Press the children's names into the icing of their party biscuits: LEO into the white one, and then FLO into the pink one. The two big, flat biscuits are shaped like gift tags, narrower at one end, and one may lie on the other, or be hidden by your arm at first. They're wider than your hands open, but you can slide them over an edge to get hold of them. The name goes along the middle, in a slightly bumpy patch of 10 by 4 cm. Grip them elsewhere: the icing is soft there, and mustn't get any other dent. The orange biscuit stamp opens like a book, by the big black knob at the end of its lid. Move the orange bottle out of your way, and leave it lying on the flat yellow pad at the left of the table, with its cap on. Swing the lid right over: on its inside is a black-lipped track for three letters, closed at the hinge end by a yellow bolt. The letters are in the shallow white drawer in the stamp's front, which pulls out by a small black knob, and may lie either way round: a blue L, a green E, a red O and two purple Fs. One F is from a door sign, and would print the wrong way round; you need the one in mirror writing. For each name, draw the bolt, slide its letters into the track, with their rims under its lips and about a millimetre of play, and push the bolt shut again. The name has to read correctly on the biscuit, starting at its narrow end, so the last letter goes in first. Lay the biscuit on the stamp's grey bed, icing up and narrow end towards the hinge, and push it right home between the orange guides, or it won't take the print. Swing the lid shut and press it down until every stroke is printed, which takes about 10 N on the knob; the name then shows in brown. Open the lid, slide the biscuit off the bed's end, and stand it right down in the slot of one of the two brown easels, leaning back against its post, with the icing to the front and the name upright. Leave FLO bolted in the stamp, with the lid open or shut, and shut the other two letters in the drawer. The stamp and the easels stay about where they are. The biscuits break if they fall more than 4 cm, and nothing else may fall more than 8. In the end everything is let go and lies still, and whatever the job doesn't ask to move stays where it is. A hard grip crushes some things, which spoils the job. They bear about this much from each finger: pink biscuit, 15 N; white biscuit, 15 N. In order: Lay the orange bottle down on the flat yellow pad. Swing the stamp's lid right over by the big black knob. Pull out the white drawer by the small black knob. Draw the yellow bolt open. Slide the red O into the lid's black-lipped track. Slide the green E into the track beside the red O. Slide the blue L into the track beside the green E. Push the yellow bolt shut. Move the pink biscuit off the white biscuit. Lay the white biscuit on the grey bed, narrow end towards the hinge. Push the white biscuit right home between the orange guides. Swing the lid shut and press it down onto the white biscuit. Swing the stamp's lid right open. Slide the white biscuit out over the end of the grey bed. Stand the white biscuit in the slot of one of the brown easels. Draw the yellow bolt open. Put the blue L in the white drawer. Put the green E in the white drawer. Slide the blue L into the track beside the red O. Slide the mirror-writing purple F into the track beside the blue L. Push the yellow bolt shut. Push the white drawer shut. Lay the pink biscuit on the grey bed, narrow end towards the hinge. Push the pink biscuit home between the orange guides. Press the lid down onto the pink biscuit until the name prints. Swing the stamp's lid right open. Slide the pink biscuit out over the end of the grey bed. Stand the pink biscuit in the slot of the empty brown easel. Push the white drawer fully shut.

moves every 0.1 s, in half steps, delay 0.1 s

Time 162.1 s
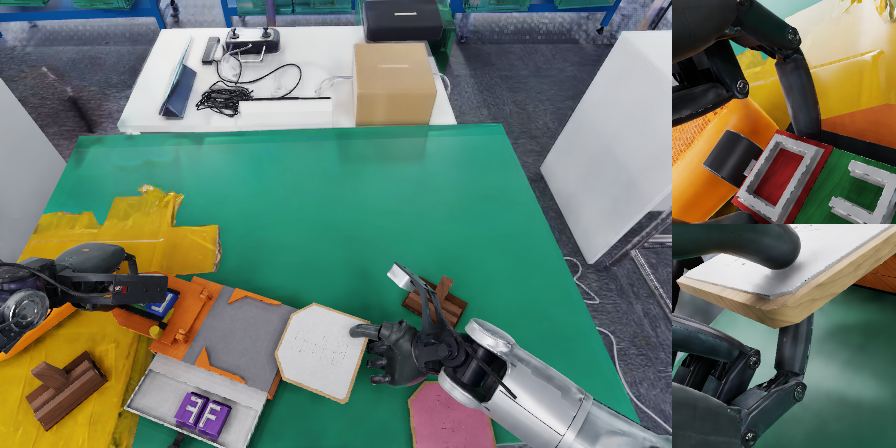C553 R508659310400504505504600502009e586615248 L407660332504600499465501406040e380600250

L537502492
L535502492500504498490
L537502492500506498490
L535500492
L525500494
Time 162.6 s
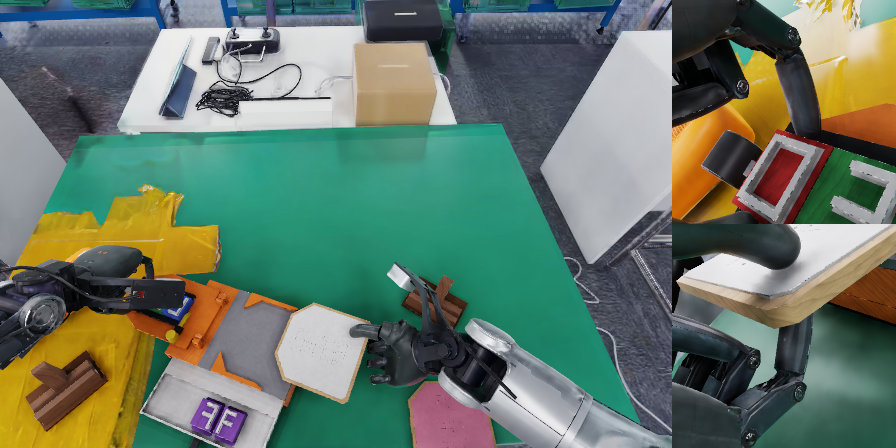C553 R508659310400504505504600502009e586615248 L413660331503600499463501407040e382601250

L518502496
L512502497
L508502498
L508502498
L510502498
L510502498500502498514
L510502498500502498515
L508502498500502498511
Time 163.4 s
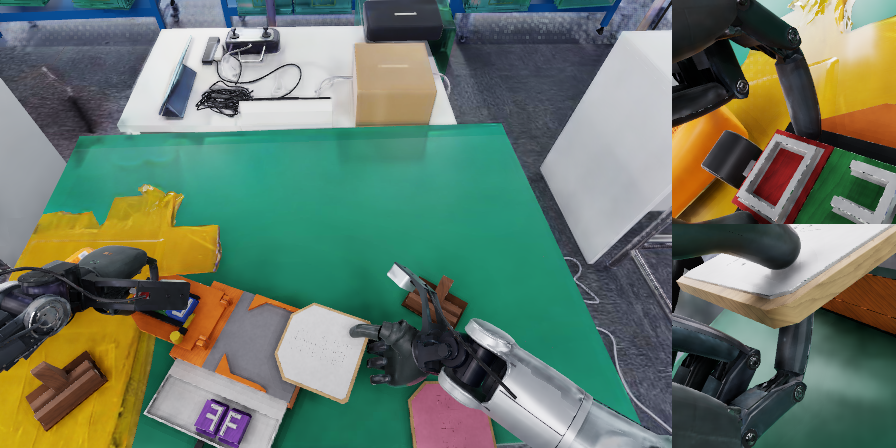C553 R508659310400504505504600502009e586615248 L415660330504600499462501407043e382602250

hold
L494500501
L494500501
L496500501
L496500501
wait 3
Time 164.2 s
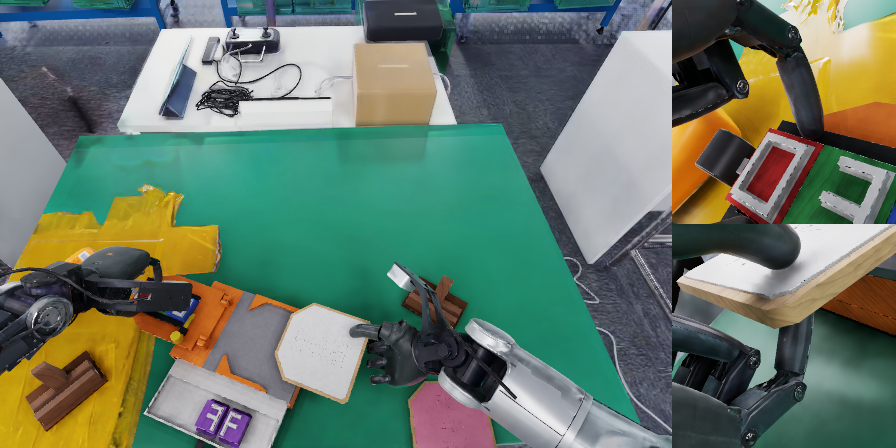C553 R508659310400504505504600502009e585616248 L415661330505600499462501408045e382601250

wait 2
R479514490493500504500 L500480500
R461530480483500506500 L500462500
R461526482489500504500 L489450504
R477518491 L477450507
R491516498 L442490517533520503500
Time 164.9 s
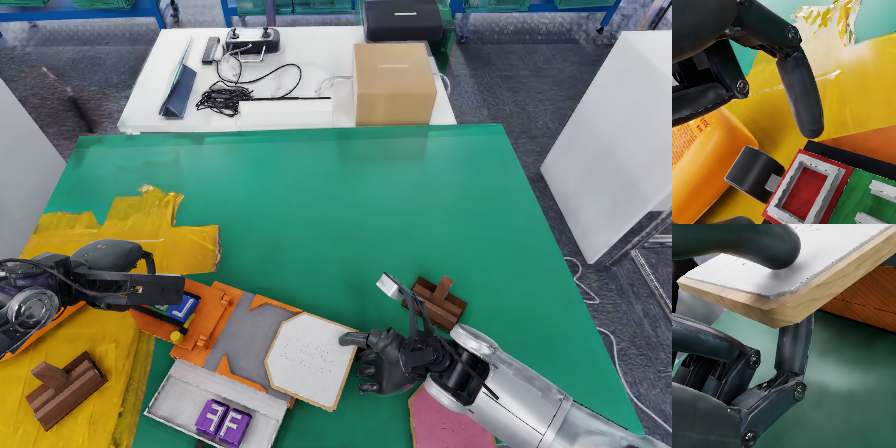C553 R503664308400502506502600495009e581617248 L413652331505600499462501407045e379600249

R495518497 L419528522563538507500
R495510497 L436544496535524509500
R489506498e482508492 L466532493513510503505
R484508501e476508493 L473522506515510501505
R473502506 L487518499502502502500
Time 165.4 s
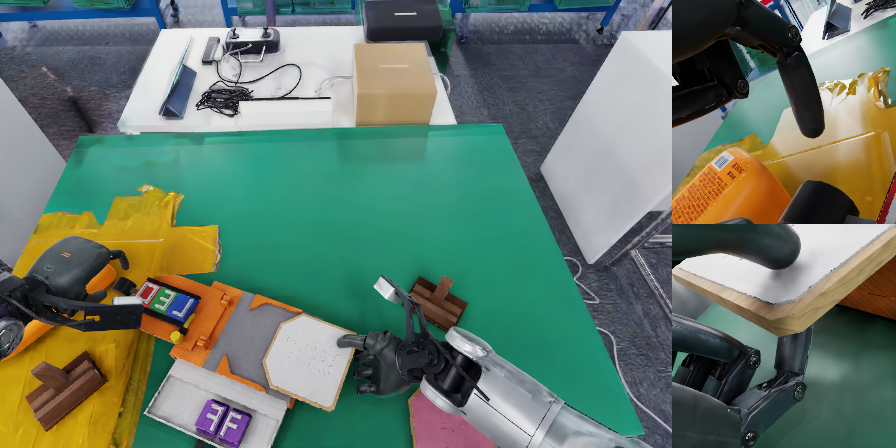C553 R501667308400503506503600496009e578617248 L398657334504595532444528423047e375599245

R465494510 L509504496494496499500
R464490512 L516496499
R469494509 L506500499
R480498504
R488498501
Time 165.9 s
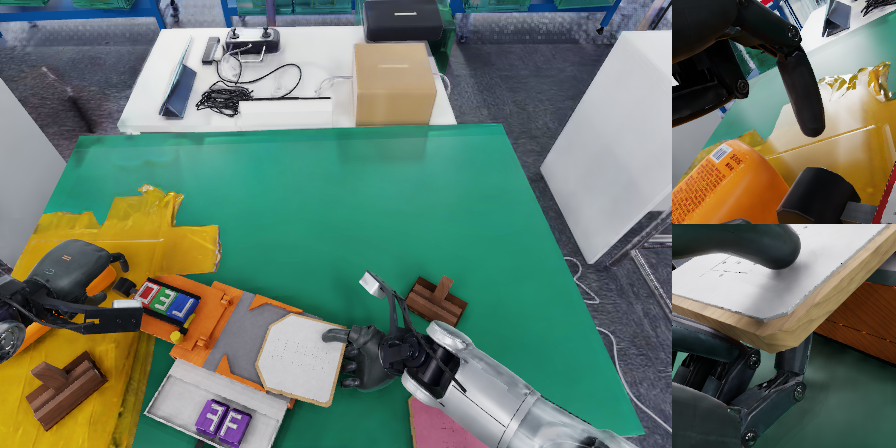C553 R495666311400503506502600495009e572617250 L400658334504595529445527421047e376600245

R493498497
R495498495
R495498495
R495500497
R497500497500498502525
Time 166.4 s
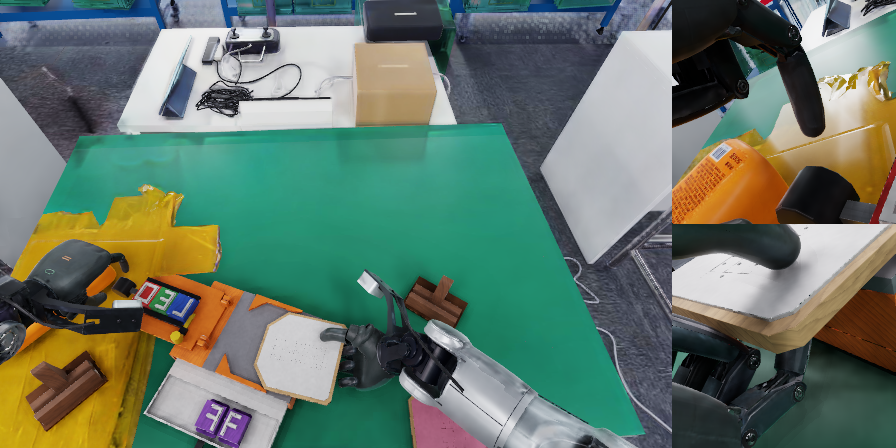C553 R495666311400503506502600495009e572617250 L400658334504596529445527421047e376600245

R497500497500498502525
R498500498500500500512
hold
hold
hold
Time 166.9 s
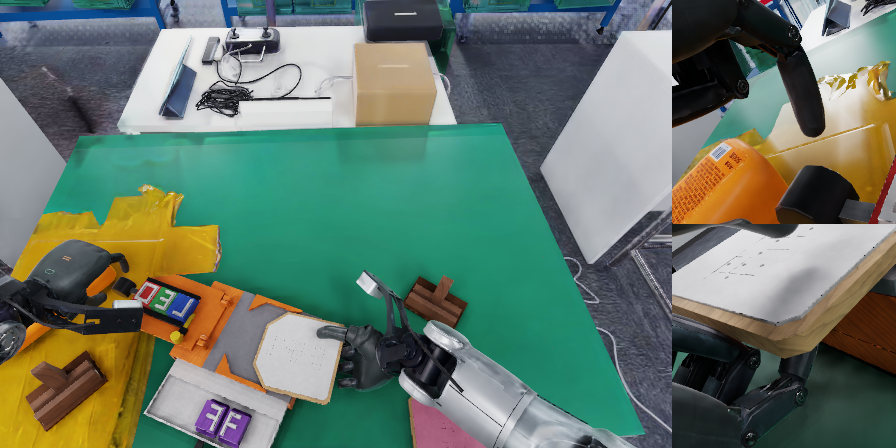C553 R495666310400502506502600495028e574617249 L400658334504596529445526421047e376600245

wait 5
R536500486505498495500
R570502473512496489500
R574508472512498487500
R551508473508498490500
R524500460510496490500
R514500450513496485500
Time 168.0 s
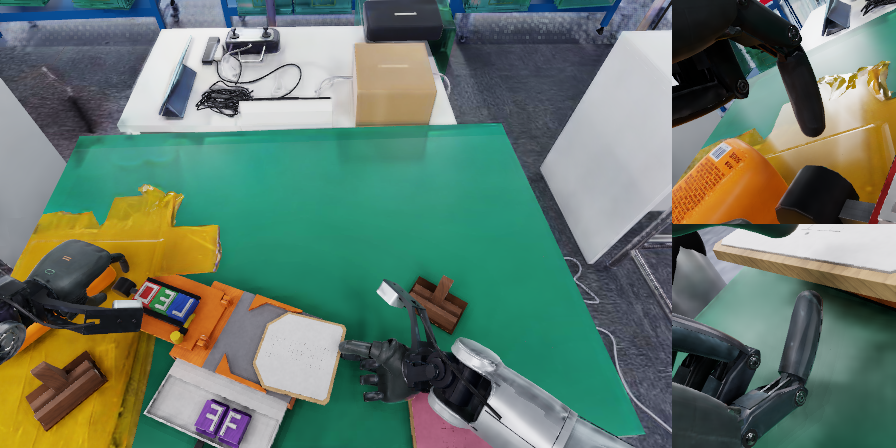C553 R505665302400510502510599506028e584618244 L400658334504596529445527421047e376600245

R507496449514496487500
R510494453514496487500
R504490471507498492500
R495486487e510492510
R482486512e491492526
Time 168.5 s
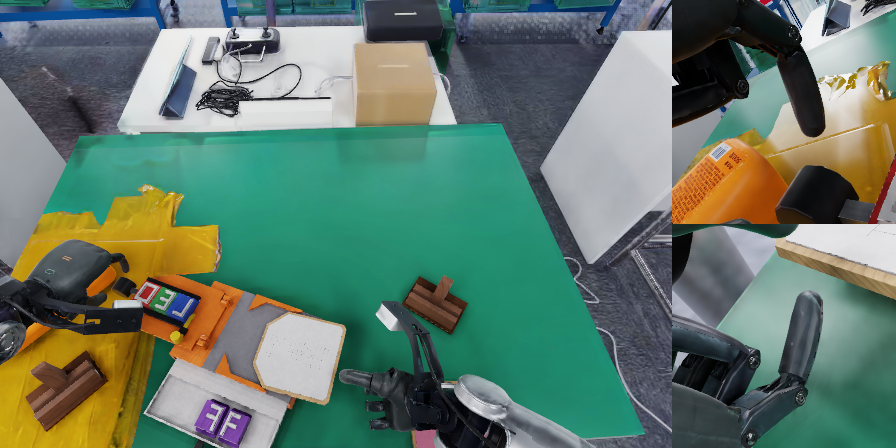C553 R504662292401516500516598514028e588619240 L400658334504596529445527421047e376600245

R472486531
R467496528
R471508517
R474508512
R473504510
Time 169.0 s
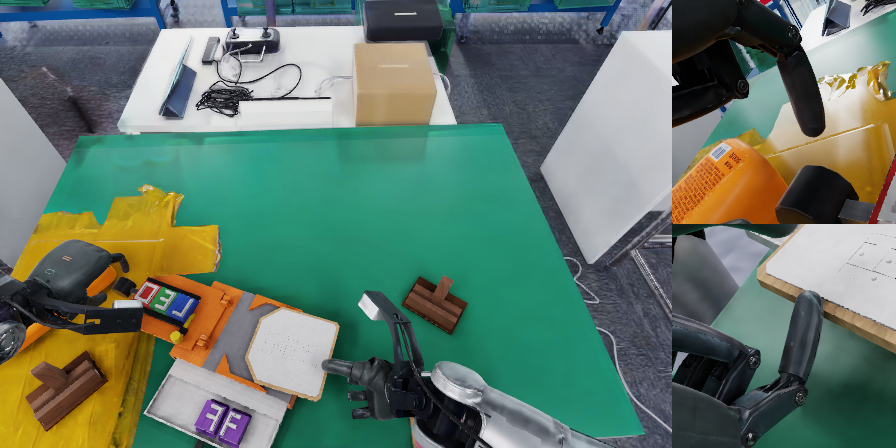C553 R497662297401517500517598514028e582618245 L400658334504596529445527421047e376600245

R474502512
R476502511
R476502511
R478502511
R481502508
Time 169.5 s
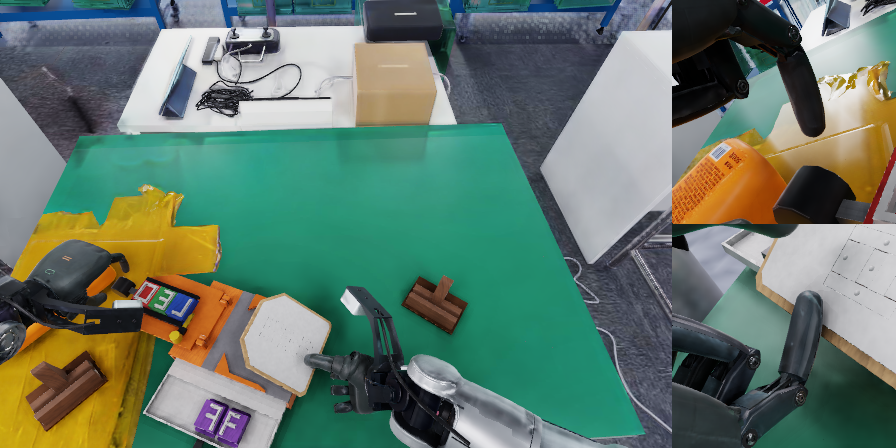C553 R490662299401517501517598515028e576618247 L400658334504596529445527421047e376600245

R483502508
R495502503
R502502502
R506502501
R506504501
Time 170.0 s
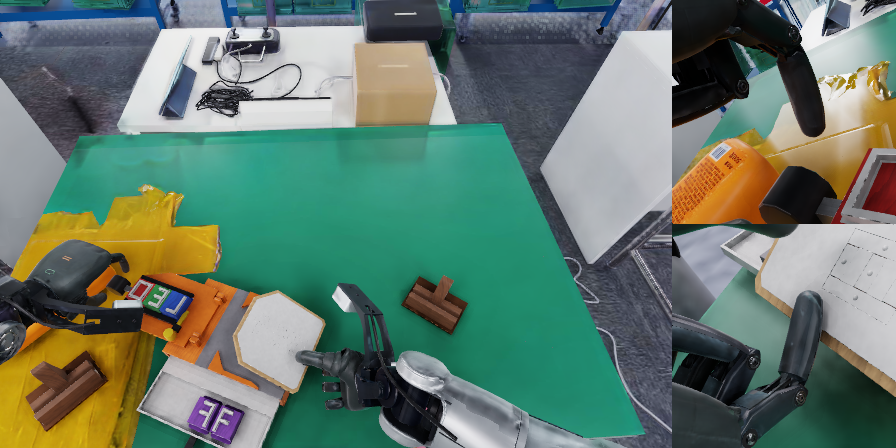C553 R488661300401517500516598515028e574618248 L400658334504596529445527421047e376600245

R506504501
R506506501
R506506501
R506506501
R504504501
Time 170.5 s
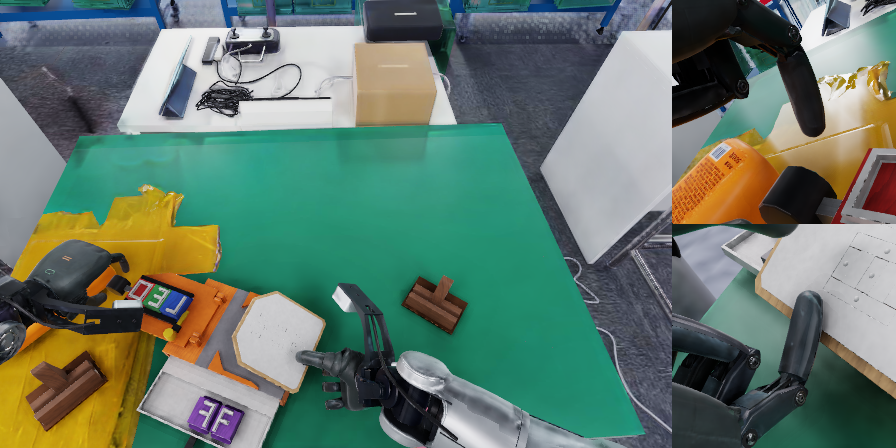C553 R488661300401517500517597515028e574618248 L400658334504596529445527421047e376600245

R504504501
R502502502
hold
hold
hold
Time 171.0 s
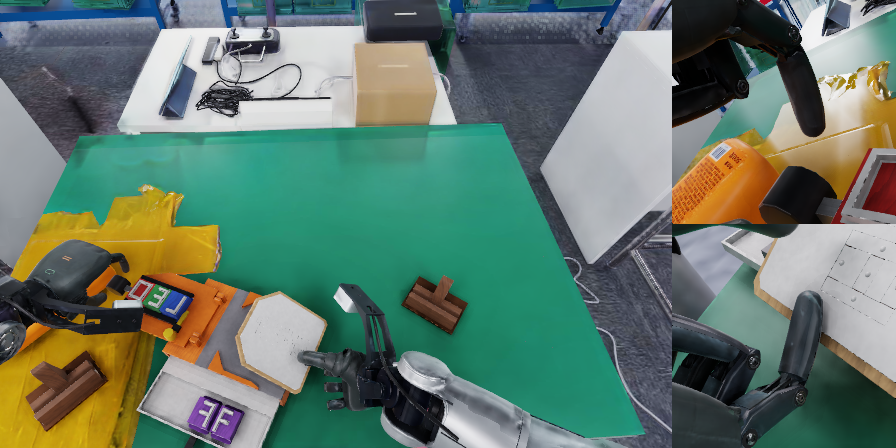C553 R488662300401517501517597515028e574618248 L400658334504596529445527421047e376600245

R500492500
R500486500
R498486500
R498488500
R496488501
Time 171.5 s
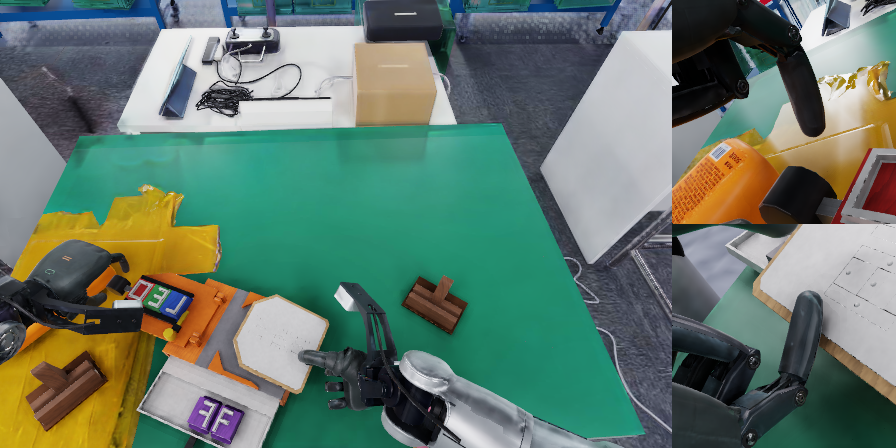C553 R489660300402518500518597515028e574618247 L400658334504596529445527421047e376600245

R496488501
R496488499
R496488499
R494488501
R496486501
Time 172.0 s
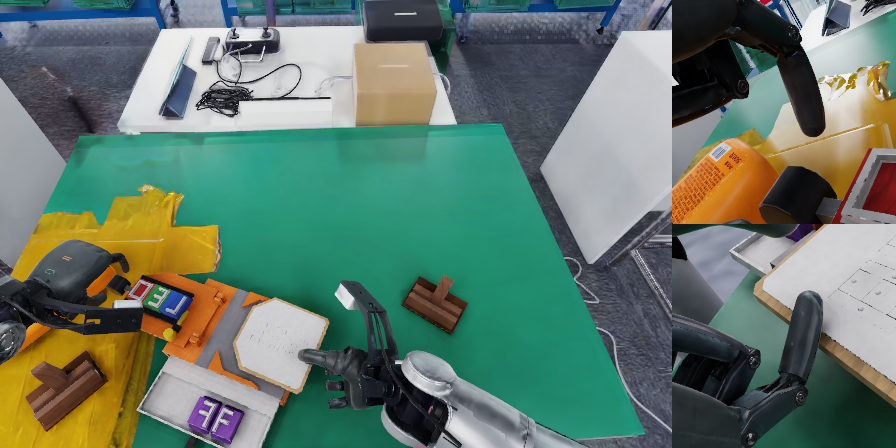C553 R489659300402517500517597514028e574619246 L400658334504596529445527421047e376600245

R496486501
R498488500
R498490502
R498492502
R498494500
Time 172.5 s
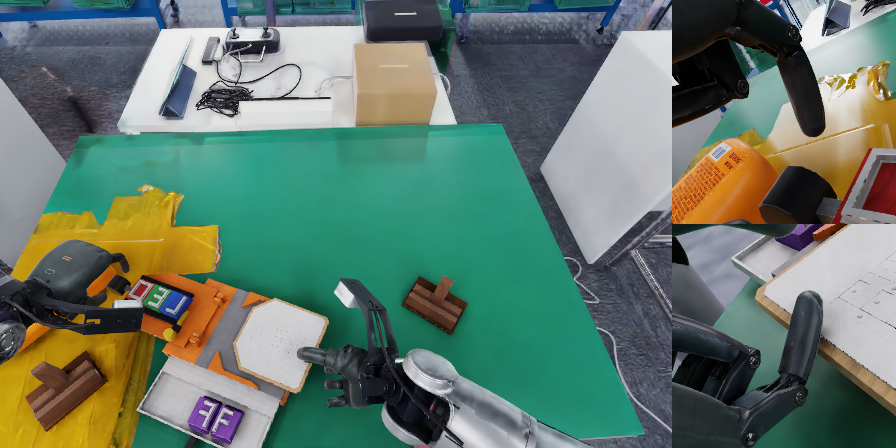C553 R488657300401516500516598515028e575619246 L400658334504596529445527421047e376600245

R500496498
R500496498
R500496498
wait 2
R531498491498496500500
R560496483496492499500
R560500503497494497500
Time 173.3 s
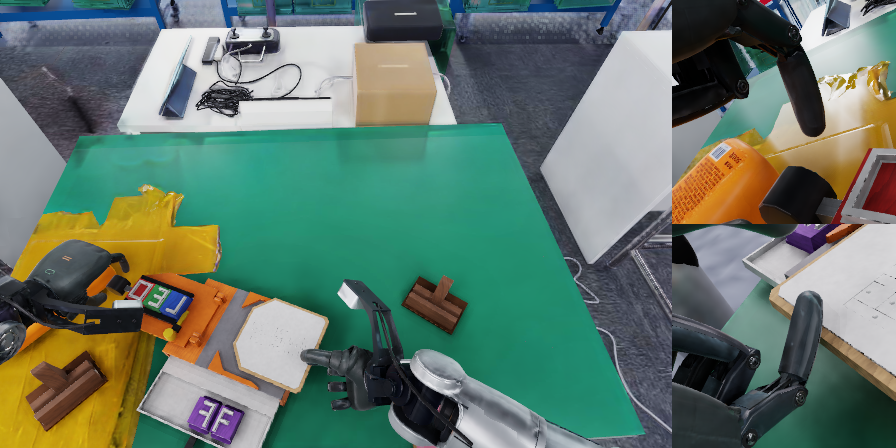C553 R494657298401515497515598513028e578617248 L400658334504596529445527421047e376600245

R540498522498494498500
R525500550498494498500
R524502573498494498500
R522500571498496498500
R519498559500496498500
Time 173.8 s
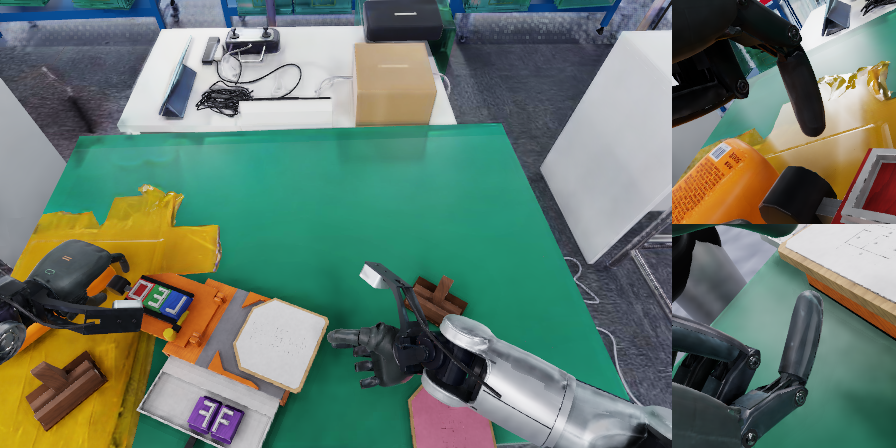C553 R502657310402516491515598510028e585610256 L400658334504596529445527421047e376600245

R510496535
R505496522500498498500
R497500503
R495498497
R494498493
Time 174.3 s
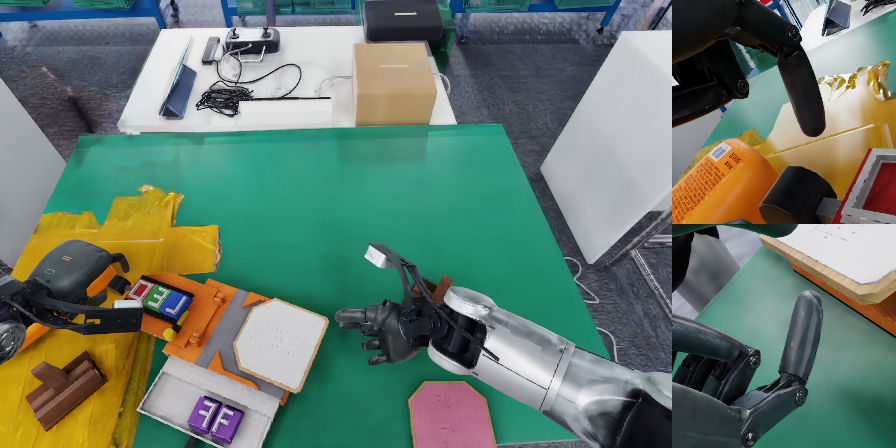C553 R503657314402517489516598510028e584606262 L400658334504596529445527421047e376600245

R495500497
hold
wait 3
R494516499
R491532498500500502500
R482544494
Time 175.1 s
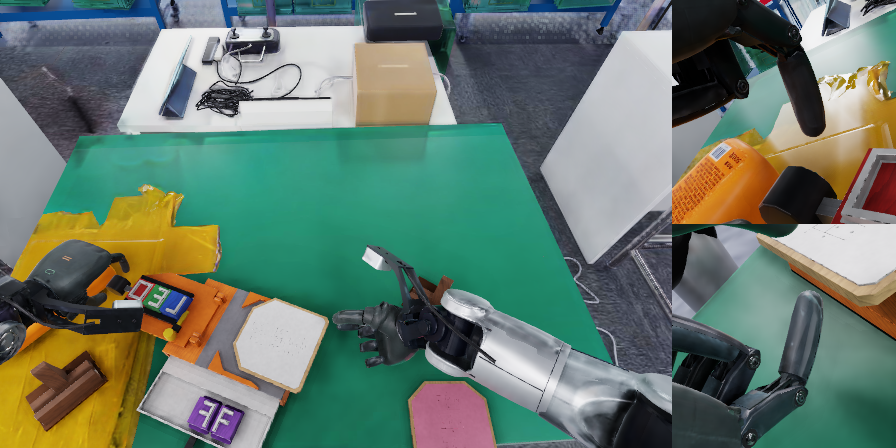C553 R502660314402516490515598511028e581607261 L400658334504596529445527421047e376600245

R476548493e450532476
R464528494e450528478
R457508491
R458492495
R463490498
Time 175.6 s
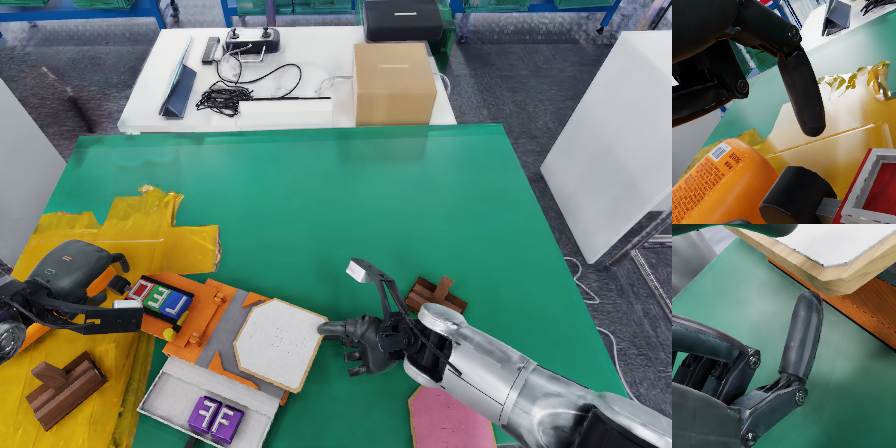C553 R494666312402516489515598510028e573611258 L400658334504596529445527421047e376600245

R480492500502502500489
R496496501502500500489
hold
R504500501
R504500501
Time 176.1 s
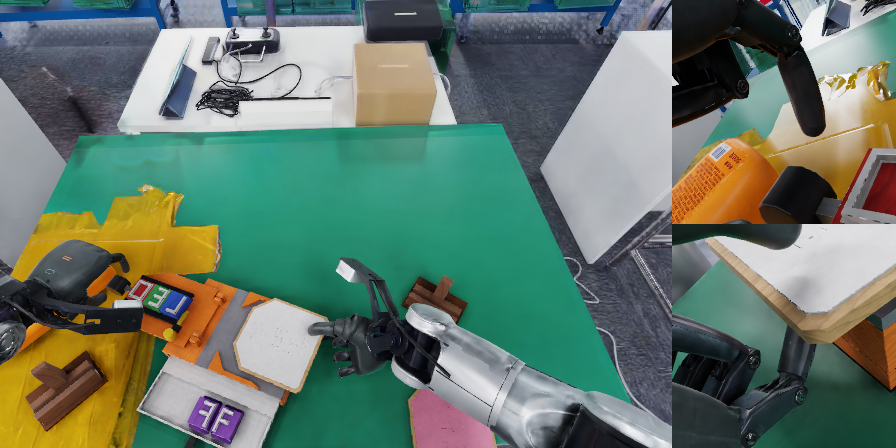C553 R491664312402516490515598511022e570611258 L400658334504596529445527421047e376600245

R504500501
hold
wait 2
R500504500
R500508500
R500506500
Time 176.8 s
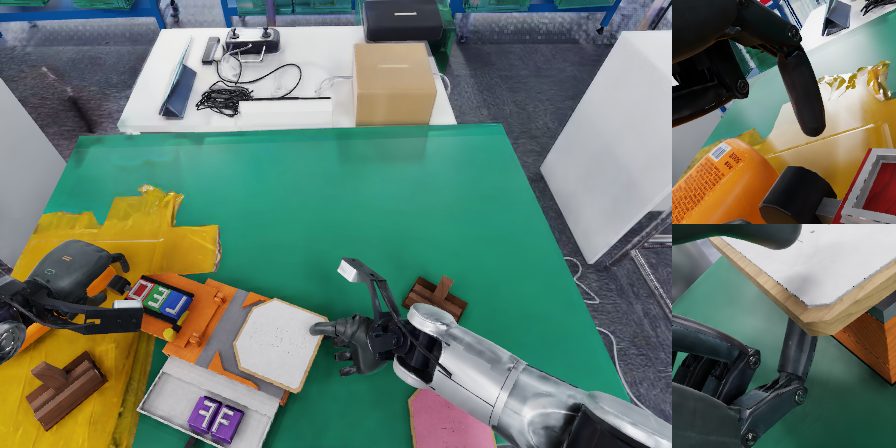C553 R492665313402516490515598511022e571611258 L400658334504596529445527421047e376600245

R496502499
R496500499500500502489
R496500499500500502489
hold
hold
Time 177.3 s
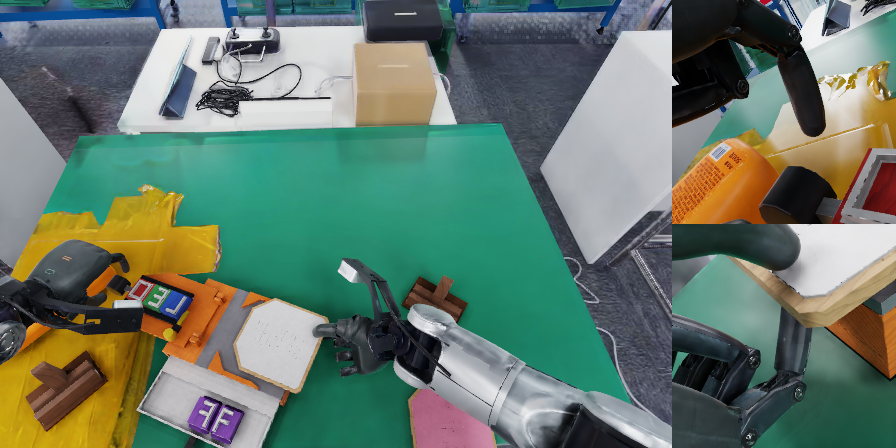C553 R492666312402516490515598511009e570611258 L400658334504596529445527421047e376600245

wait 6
R498498490500498500500
R496498482500494500500
R499502488
R503504497
R504502499
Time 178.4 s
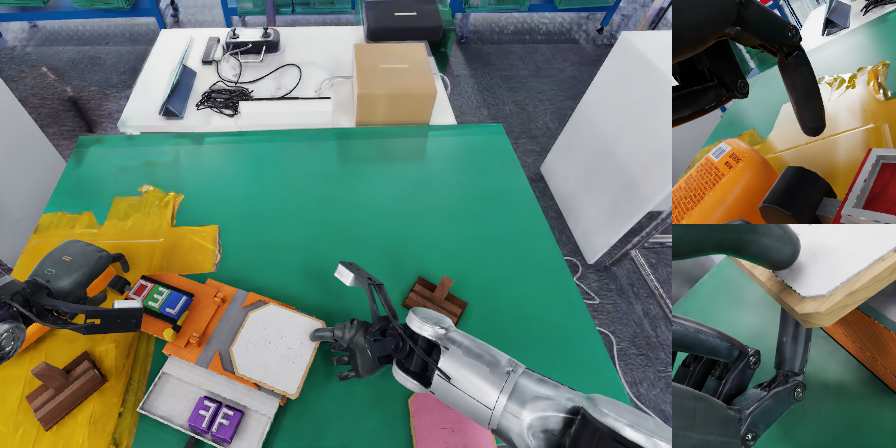C553 R491665310402515488514598511009e571612258 L400658334504596529445527421048e376600245

hold
hold
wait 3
R500506500496500501500
R500510498492500502500
R498506498
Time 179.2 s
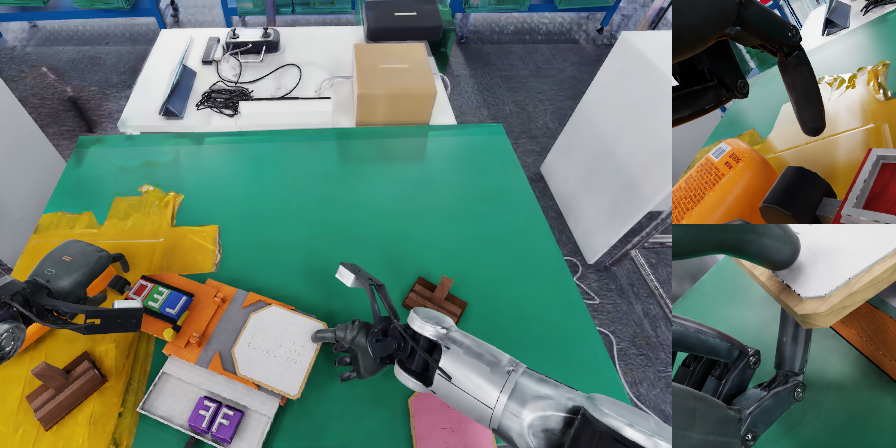C553 R492667310402515487514599509009e571612258 L400658334504596529445527421048e376600245

hold
hold
hold
R498498500500502500526
R498498500500502500526
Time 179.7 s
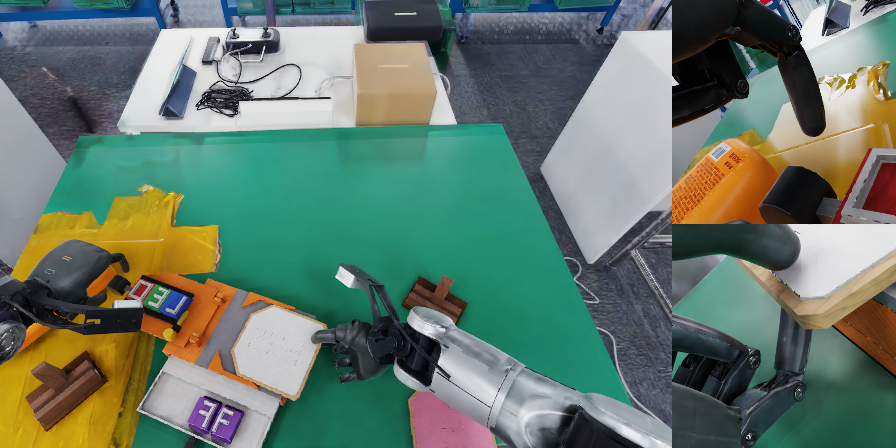C553 R491667310402515487514599508017e570612258 L400658334504596529445527421048e376600245

R498500500500500500512
hold
hold
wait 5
R517506492
R533514485
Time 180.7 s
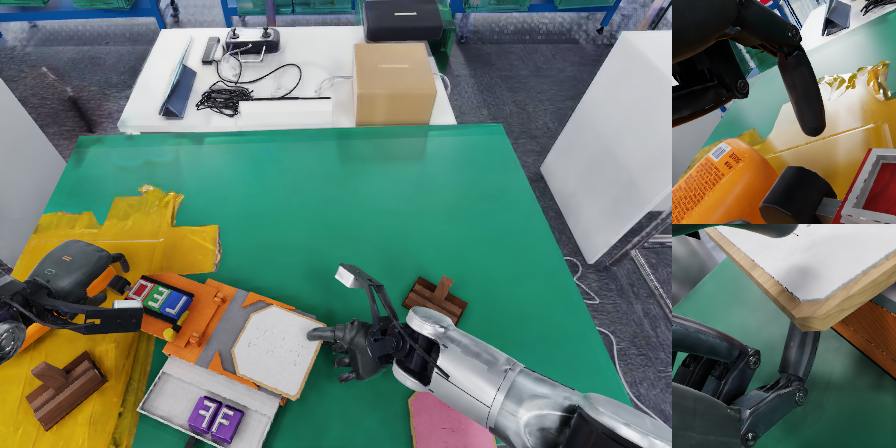C553 R491666310402514487513599508028e572612257 L400658334504596529445527421048e376600245

R545510472506500501500
R541498461511498502500
R522496448527490502500
R504496444546484502500
R496490454529488502500
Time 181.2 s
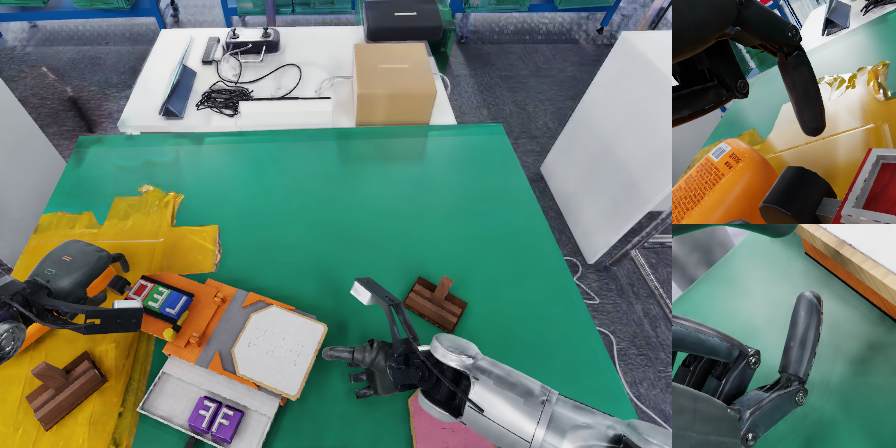C553 R497665300403516484510595531028e582615252 L400658334504596529445527421048e376600245

R500486469506496501500
R491480498
R483482514498500498500
R483492516
R492504510
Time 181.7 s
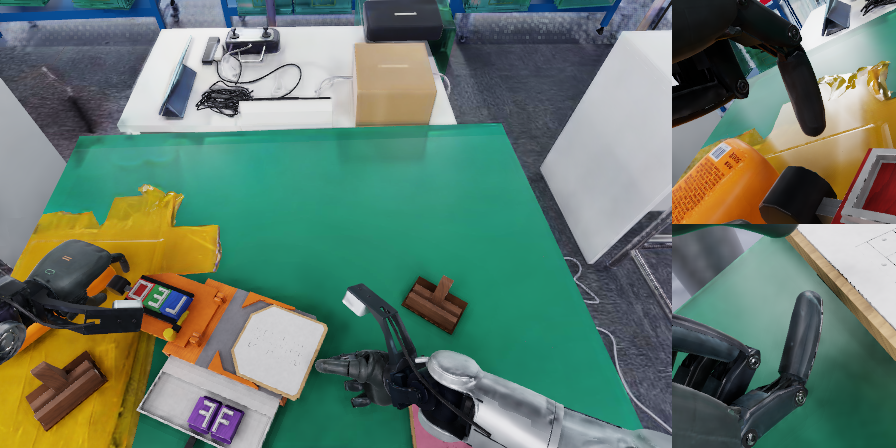C553 R494662299403516483510594533028e584615250 L400658334504596529445527421048e376600245

R498508502
hold
hold
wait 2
R483504506
R468508513
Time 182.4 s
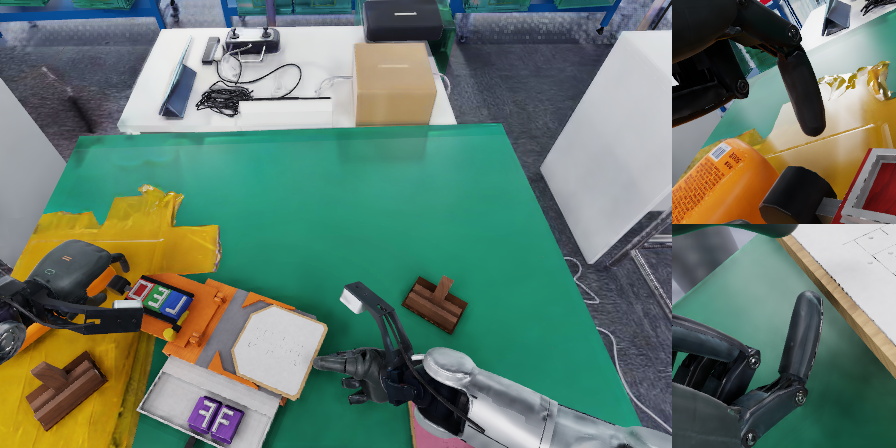C553 R493663300403516483510594533028e581615251 L400658334504596529445527421048e376600245

R462502512
R465498510
R473498508
R481498506
R492500502
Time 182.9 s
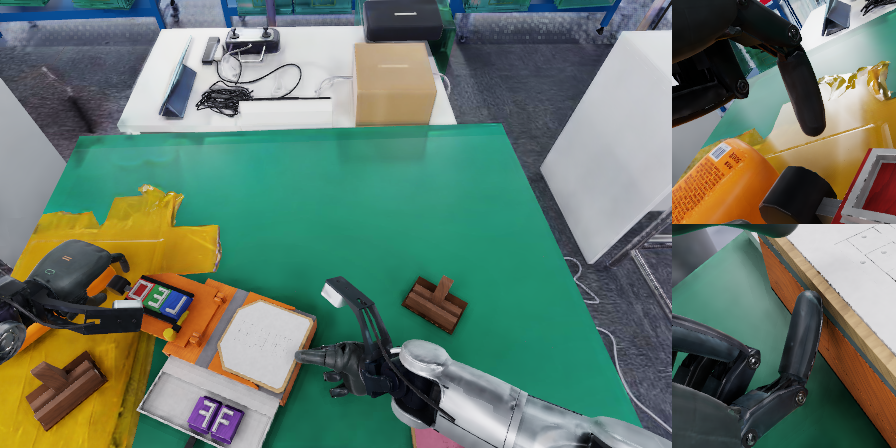C553 R486663302403516483510594533028e574615253 L400658334504596529445527421048e376600245

R500498498
hold
hold
hold
hold
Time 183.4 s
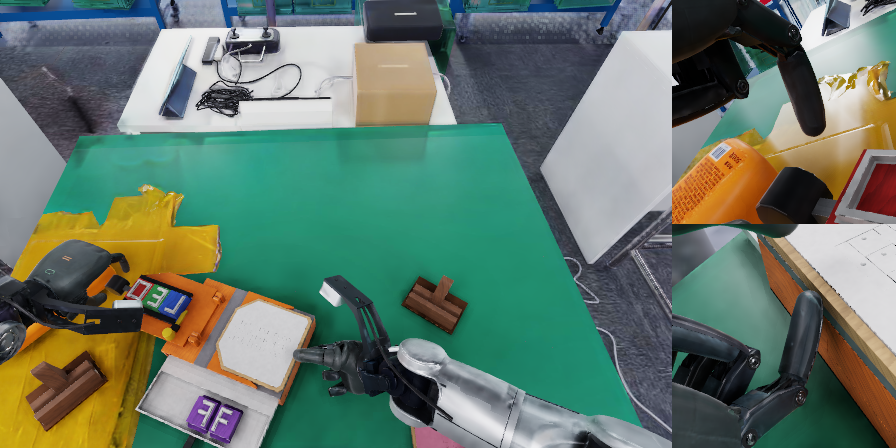C553 R486663302403516483510594533028e574615253 L400658334504596529445527421048e376600246

hold
hold
R521502493 L477504509
R542502487 L457510518
R586506492488516501500 L468504515
R616506499478532505500 L491500506
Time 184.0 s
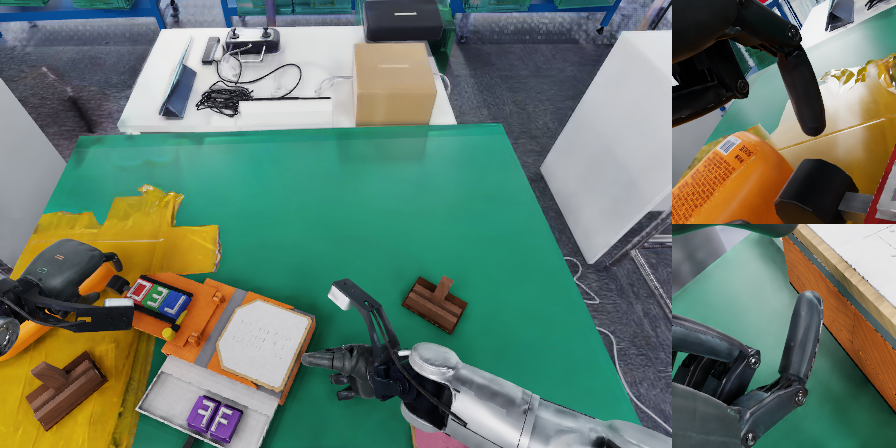C553 R494663300402514486509595529028e580615251 L394660336504596529445526421048e377600247

R605508512477536505500
R576506518477534505500
R527500513490516502500
R495500503502500500500e490508492
R488500501e487508495
